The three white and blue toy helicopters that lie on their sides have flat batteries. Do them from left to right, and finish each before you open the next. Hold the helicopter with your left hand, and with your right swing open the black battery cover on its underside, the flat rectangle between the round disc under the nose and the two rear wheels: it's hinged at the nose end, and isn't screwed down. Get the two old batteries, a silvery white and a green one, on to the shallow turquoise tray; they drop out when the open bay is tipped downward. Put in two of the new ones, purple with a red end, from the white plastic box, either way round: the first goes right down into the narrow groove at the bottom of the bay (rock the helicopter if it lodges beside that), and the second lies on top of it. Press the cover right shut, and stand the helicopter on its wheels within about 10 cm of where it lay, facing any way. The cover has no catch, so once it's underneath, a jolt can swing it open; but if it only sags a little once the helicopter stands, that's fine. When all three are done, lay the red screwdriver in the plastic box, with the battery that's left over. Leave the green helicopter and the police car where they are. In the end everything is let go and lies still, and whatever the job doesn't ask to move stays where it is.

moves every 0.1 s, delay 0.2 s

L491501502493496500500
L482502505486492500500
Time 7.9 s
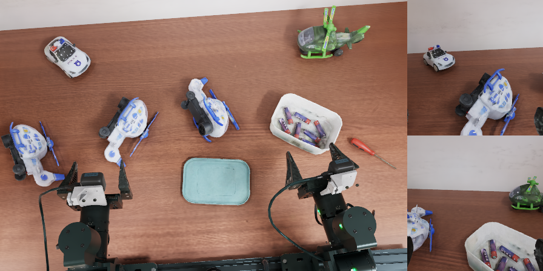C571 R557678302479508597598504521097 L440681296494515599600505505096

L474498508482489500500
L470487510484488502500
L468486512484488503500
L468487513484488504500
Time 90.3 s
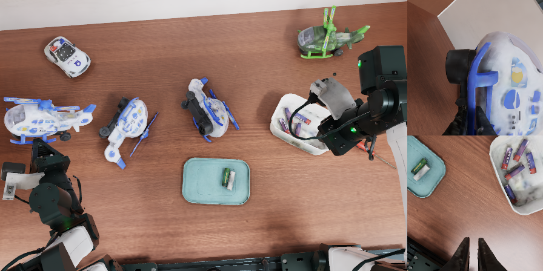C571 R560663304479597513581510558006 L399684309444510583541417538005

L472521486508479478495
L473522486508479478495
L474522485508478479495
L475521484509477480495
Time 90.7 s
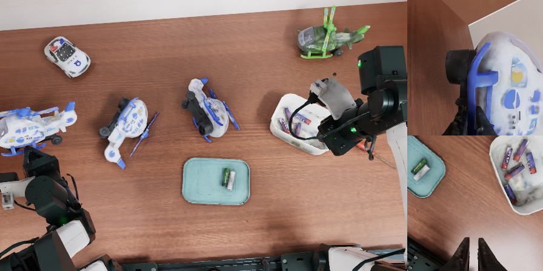C571 R560663304479597513581510558006 L391693305432523569511410541005

L476521484510476481495
L477521483511476482495
L478521482511475483495
L484514485509481488495
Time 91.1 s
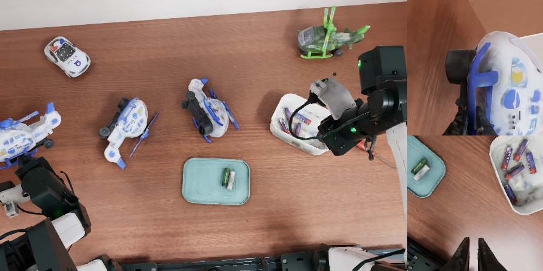C571 R560663304479597513581510558006 L385700302425532557489408537005

L489514489508486492495
L492515492506489495495
L493518493505491496495
L494513493504493497495
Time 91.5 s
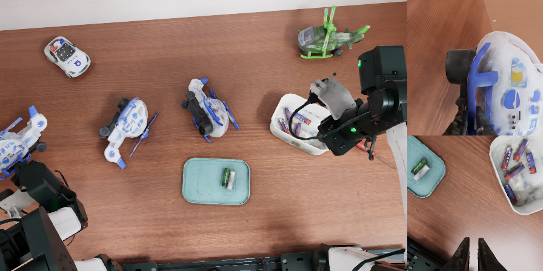C571 R560663304479597513581510558006 L382705299421537548475408530005

L496510494503494498495
L497509494502495499495
L497510495502496499495
L498511495501497499495
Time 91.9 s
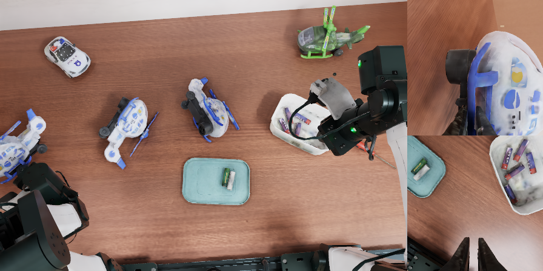C571 R560663304479597513581510558006 L381709298420538546472408527005

L499511494501497499495
L499511494501497499495
L499510493501497498495
L500509493500497498495
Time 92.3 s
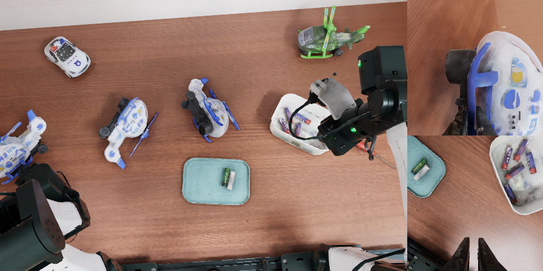C571 R560663304479597513581510558006 L380711299419537546473407526005

L499505493501497499495
L500504494501497499495
L500504493500497499495
L500504493500497498495
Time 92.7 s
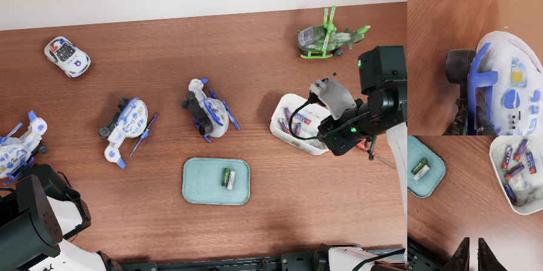C571 R560663304479597513581510558006 L380712299419537546472407526005

L500504494
L500504494
L501504495
L501504496
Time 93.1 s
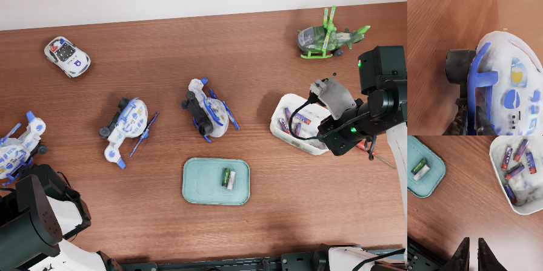C571 R560663304479597513581510558006 L380712298419537545471407524005

L502504496
L502503498
L501502499
hold
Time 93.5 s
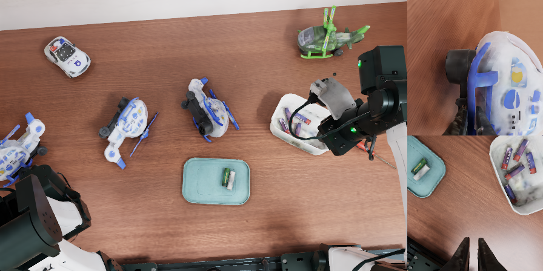C571 R560663304479597513581510558006 L380713297419538544470408525005

hold
hold
L501501499500500500514
L502502499500500499507
L504506498499500499500
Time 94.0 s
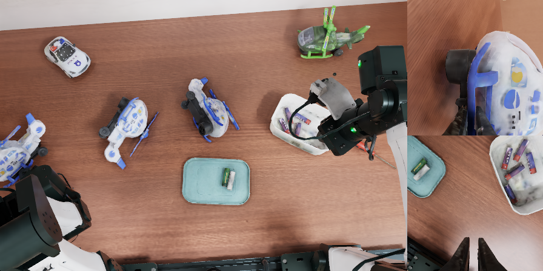C571 R560663304479597513581510558006 L380713297419538544470408524011

L506510496498501498500
L508515495496501496500
L509517495495501496500
L509518496496501496500
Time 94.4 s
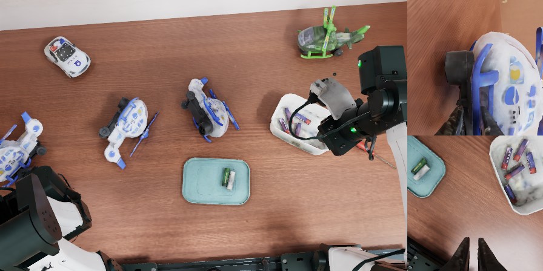C571 R560663304479597513581510558006 L381714296418539543469408524012

L509518495495501496500
L509512497497502497505
L508505499498502498505
L510502499498502498509
